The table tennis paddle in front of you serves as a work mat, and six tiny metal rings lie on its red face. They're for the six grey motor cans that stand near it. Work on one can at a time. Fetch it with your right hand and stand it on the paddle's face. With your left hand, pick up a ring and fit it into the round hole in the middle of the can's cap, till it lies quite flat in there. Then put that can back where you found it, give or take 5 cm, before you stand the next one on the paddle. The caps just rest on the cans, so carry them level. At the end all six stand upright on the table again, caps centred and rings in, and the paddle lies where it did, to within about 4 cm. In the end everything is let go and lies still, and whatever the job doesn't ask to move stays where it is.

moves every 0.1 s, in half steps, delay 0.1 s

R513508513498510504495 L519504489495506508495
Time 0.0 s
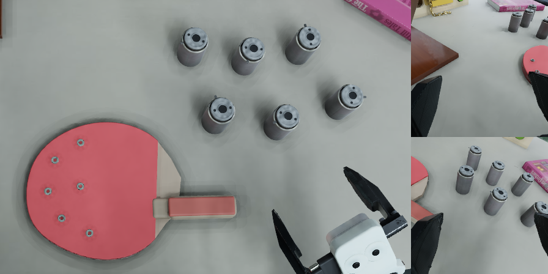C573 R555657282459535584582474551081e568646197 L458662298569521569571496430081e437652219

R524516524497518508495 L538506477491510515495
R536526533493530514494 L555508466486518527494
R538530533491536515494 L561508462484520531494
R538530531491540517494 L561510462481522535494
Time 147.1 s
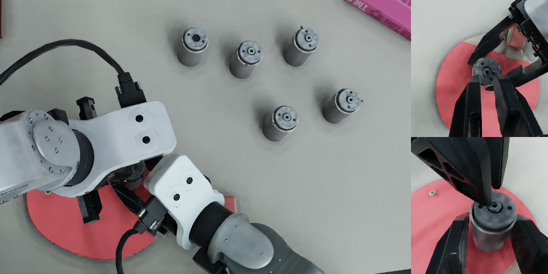C573 R506674289427540556561501579033e573644232 L510666287548586516530501405007e451618259

R498500500500498500494 L502500498
R498500500500498500494 L502504498
R500500500500500500495 L502508498
R500502500500500500495 L502510498
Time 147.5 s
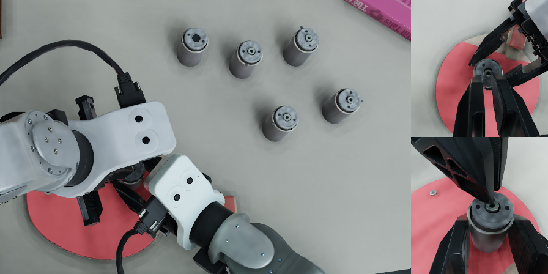C573 R506674289427540555561501580031e573644232 L511667287549586515530500405007e451618259

R500502502500500500507 L498510500
L498508500
L498510498
L496510498
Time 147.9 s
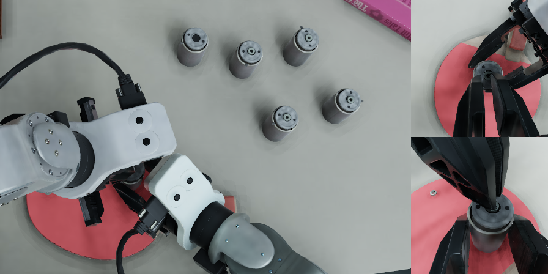C573 R506674289427540555561501580031e573644232 L511667287549586516530500405007e451619259

L496510498
L494510498500500502495
L494510496500500502495
L492510493
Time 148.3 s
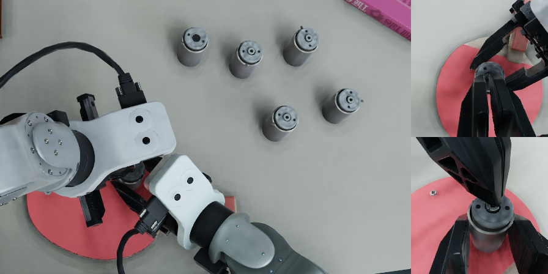C573 R506674289426540555560502580031e573644232 L511667288550585518531502405000e451619259

L495510492
L495508492496500504500
L495508492496500504500
L497496492496500504500
L496486494
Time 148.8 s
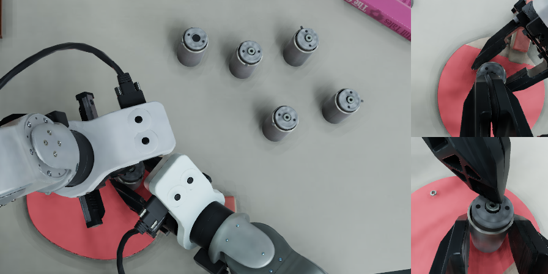C573 R506674289426540555560502580031e573644232 L511667288549585518531502405000e450619259

L489484489
L483484491
L486488493
L489490491
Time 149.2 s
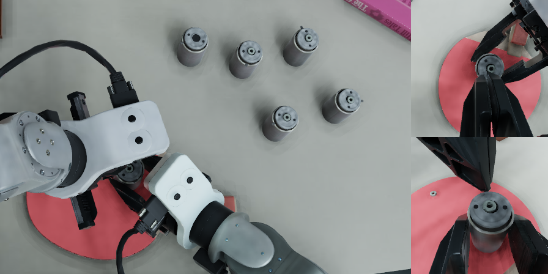C573 R506674289426540555560502580031e573644232 L508666287548586517531502405000e449618258

L489490489
L489490491
L491492491
L489494491
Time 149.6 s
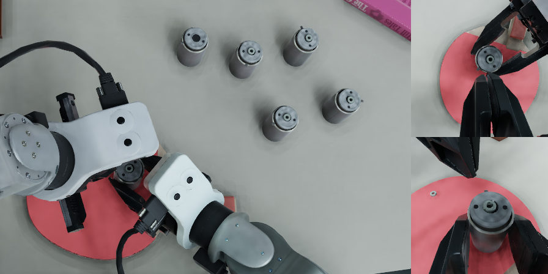C573 R506674289426540555560502580031e573644232 L506664286548586517531502405000e447617257

L488494493
L491494491
L494494494
L494496494
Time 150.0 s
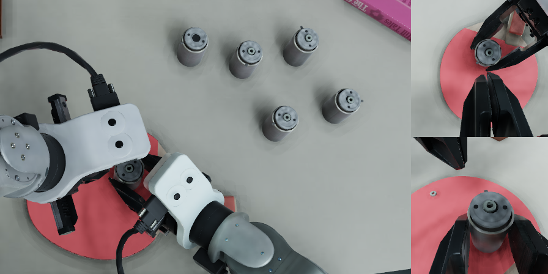C573 R506674289426540555560502580031e573644232 L504664286548586517531502405000e446616257

L498498496
L498498496
hold
hold
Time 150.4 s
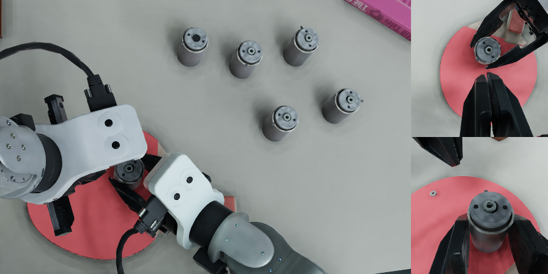C573 R506674289426540555560502580031e573643232 L504663285548586517531501405000e444617256

hold
R504482502 L484510495498500500513
R508466505500504500500 L469520492498500500513
R532460522500518500500 L458528493500502500510
R549456544504530504500 L459530491
R539462541506526506500 L474520494
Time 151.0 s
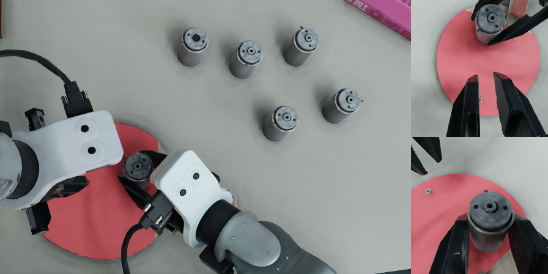C573 R511672292432543560567502575031e574642232 L497668284548586515531500405013e440618253

R543472541506530506500 L476520494
R553478546506538504500 L474522494
R564480555506546504500 L466526496
R566480557506548502500 L470524494
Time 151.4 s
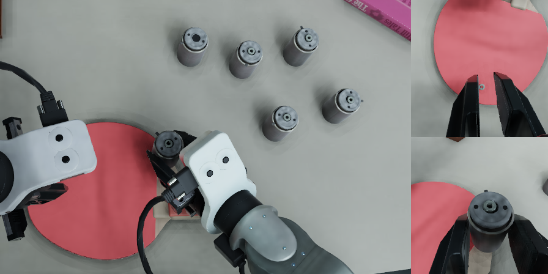C573 R520671298446543572580501559031e575641231 L492671282548586515531500405013e436619249

R566488557506546504500 L474524494
R572492557506546502500 L478524494
R559504546506536502500 L486522497
R541512537508528505500 L488522497
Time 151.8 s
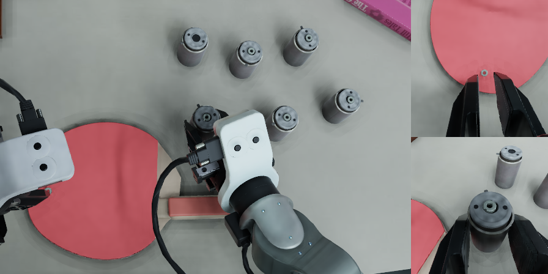C573 R531673306466544583593501538031e573644230 L488675282549586515530500405013e433620247

R522512526508516505500e482524495 L492520499
R515510517508508501500 L492518501
R511502511508504499500 L496512502
R509496511510502499500 L498510500
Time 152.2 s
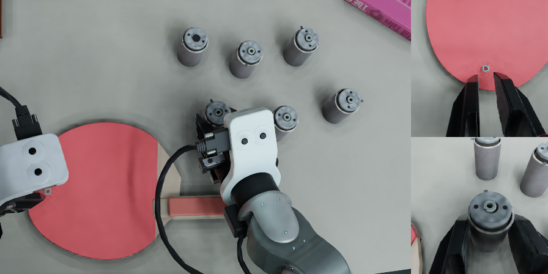C573 R533678308470543585595503532031e571647230 L487678282549586516530500405013e433621246

R507496509508502501500 L500508500
R506498506 L498506500
R506500504 L498504500
R504500502
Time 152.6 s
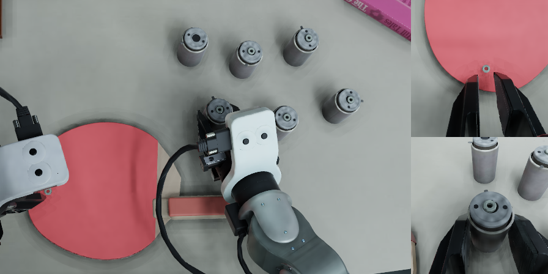C573 R533677309470541586595502531031e570648229 L488678281549586515530500404013e433622246

R504500502 L498504500
R504500502 L498504500
R504500502500502500516
R504500500500502498516
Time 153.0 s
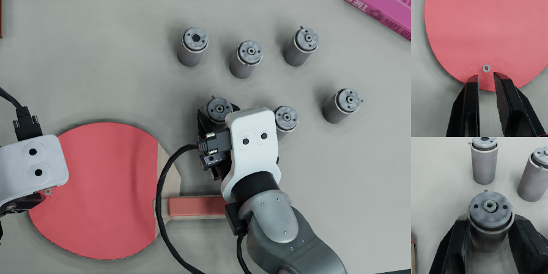C573 R533679308471542586595502531037e570648229 L487679281549586515530500405013e433622246

R504492504504502500510
R502488504
R502486504
R502486504
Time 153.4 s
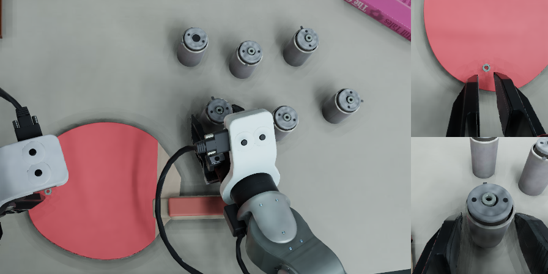C573 R533680308471543586595502531046e571647228 L487679281548586515530500405013e433622246

R507476488
R512468469506500500500
R513454465504500502500
R508446471502502502500
R496450504490506501500
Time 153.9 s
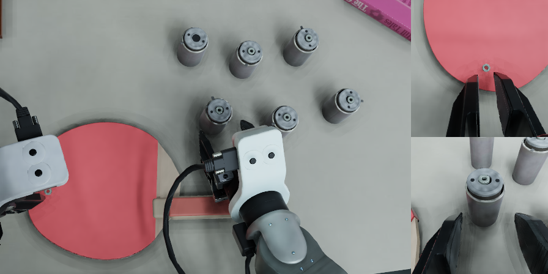C573 R536676302472544586595501530046e573645228 L487679281548586515530500404013e433622246

R486460529478508498500
R481470547470510496500
R487486543462514493500
R491498537460514493500
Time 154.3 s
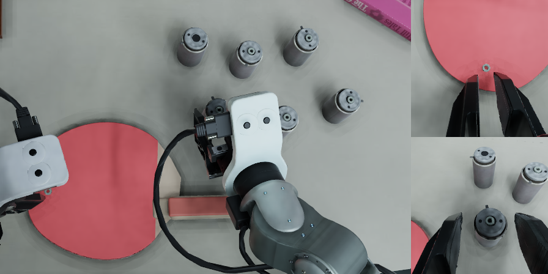C573 R532669309478556580597502526046e571642238 L487679281548586515530500404013e433622246

R492500533460514493500
R494500532466514496500
R496498530470512496500
R501498518480508497500
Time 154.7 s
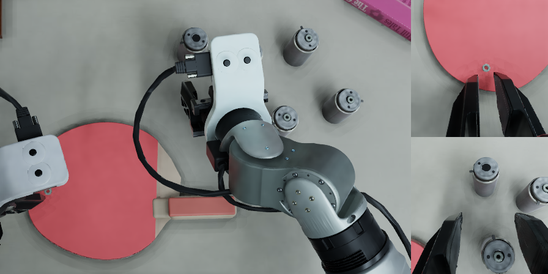C573 R530669315485572568598502520046e564638251 L487679281548586515530500404013e433622246

R501496518484508499500
R497492520488508499500
R494488522492506501500
R499490518494506502500
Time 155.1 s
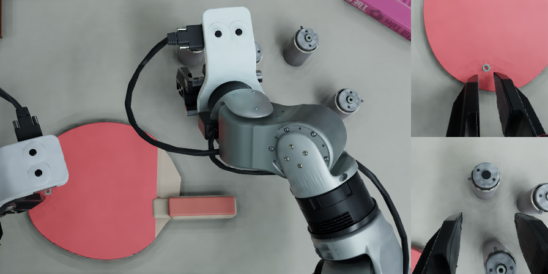C573 R529670317489579561599501517046e559635256 L487679281548586515530500404013e433622246

R497488518494506502500e475492518
R493484520496504502500e473492518
R497484520
R508480525500506500500
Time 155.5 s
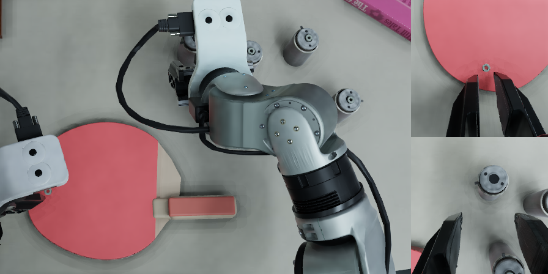C573 R529670318491582557599501515046e555633259 L487679281548586515530500404013e433622246

R499482520
R499484516
R499488512
R497484512
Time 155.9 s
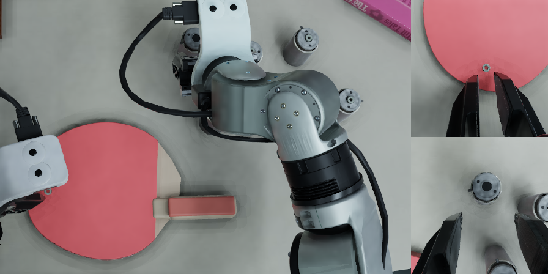C573 R529670319491583555599501514046e553632260 L487679281548586515530500404013e433622246

R497484512506502500500
R497484512506502502500
R497484512506502502500
R499482512506502502500
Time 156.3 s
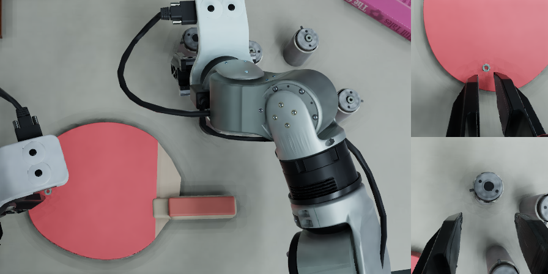C573 R528670319491583554599501515046e553632261 L487679281548586515530500404013e433622246

R499482512506502500500
R499482512506502500500
R499482512506502502500
R499484510506502502500
R499482512506502502500
R499482512506502502500
R499484512506502502500
R496496524506502502500
R493508538506502502500
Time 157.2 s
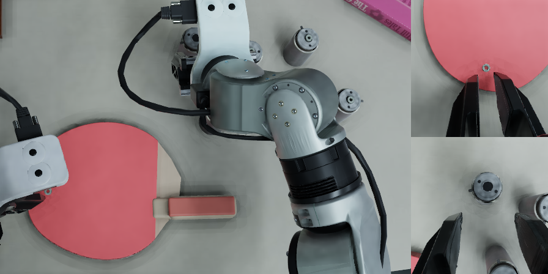C573 R528670320491584554599501515046e552631261 L487679281548586515530500404013e433622246

R497520546506504500500
R498524548508504501500
R501520542508504501500
R503516538508504499500
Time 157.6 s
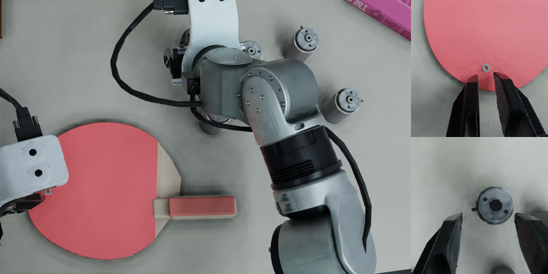C573 R526677325491584554599502514046e548630263 L487679281548586515530500404013e433622246

R504502528508502499494 L504502500
R502490522508502501494 L506506502
R505482518508502501488 L506508504
R503480516508502501488 L504510504
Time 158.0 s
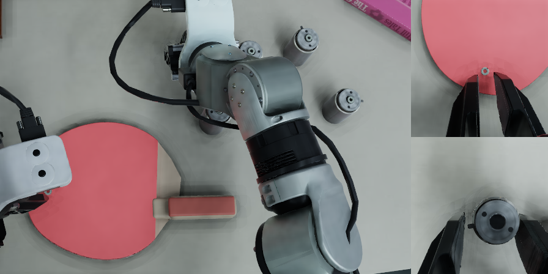C573 R527680327491584553599502513037e545629264 L488680281549586515529500404013e434622246

R499480516508500501488 L502508502
R497480516508500501488 L500506502
R497480516508500501488 L498506502
R497480516508500503494 L500504502
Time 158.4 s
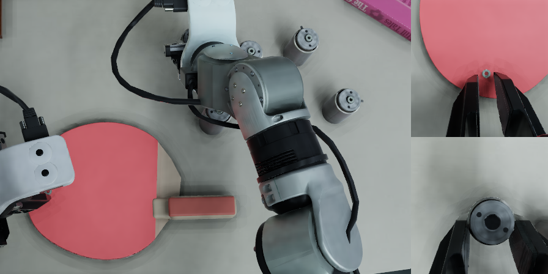C573 R527680327492584554599501513031e545629264 L489681282548586515530500404013e434623247

R497468516508500503494 L500504500
R497456516508500501494
R497442516508500501504
R495436518510500505500
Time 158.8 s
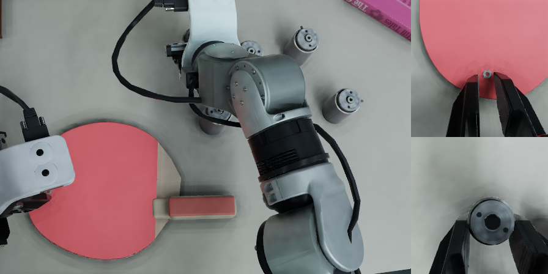C573 R528677327493584553599500514031e546628264 L489681282549586515529500404013e434623247

R493442516510500505500
R493450516508500505500
R491454515510500505500
R495460516508502505500
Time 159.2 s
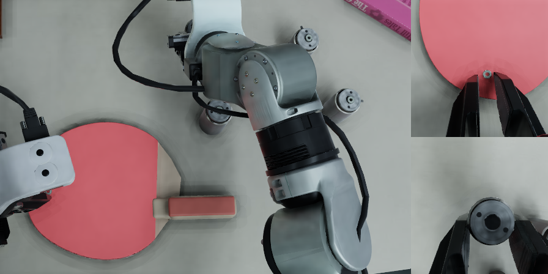C573 R527672327492584554599500514031e546626265 L489681282549586515529500404013e434623247

R495464514508502505500
R495466514508502503500
R495472514508502505500
R495478516510500505500
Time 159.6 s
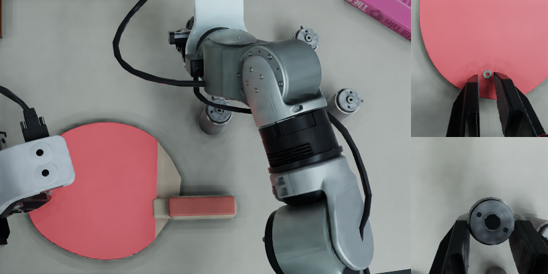C573 R528671327493584553599500514031e546625265 L489681282549586515529500404013e434623247

R493480516510500505500
R495482516510500505500
R497482516508502503500
R497480516508500503500
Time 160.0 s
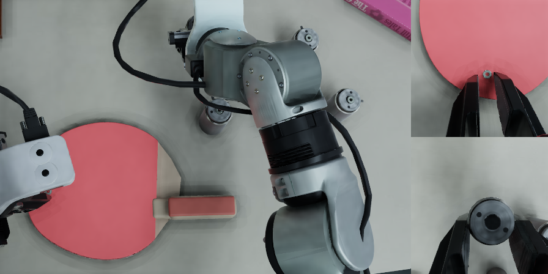C573 R527671327492584553599501514031e546625265 L489681282549586515529500404013e434623247

R497478516508502503500
R497476518510500503500
R497474518510502503500
R497474518510502503500
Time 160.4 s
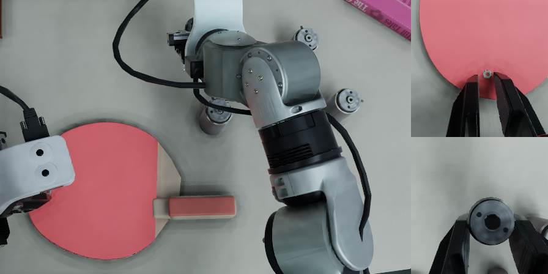C573 R527672326492584553599501514031e546625265 L489681282549586515529500404013e434623247

R497476518510502501500
R497474518510502503500
R497476518510502503500
R497474518510500503500
R497476518510500503500
R497476516510502503500
R499474518510502501500
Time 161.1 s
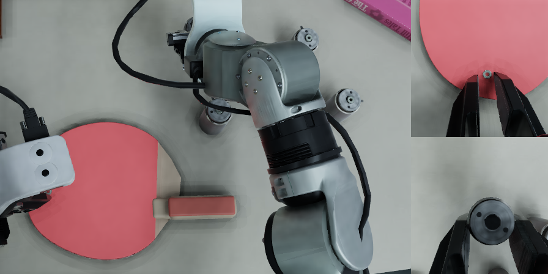C573 R527672326491584553599501514031e546625265 L489681282549586515529500404013e434623247

R497474518510502503500
R499476516508502503500
R497476516508502503500
R488476495510492503507
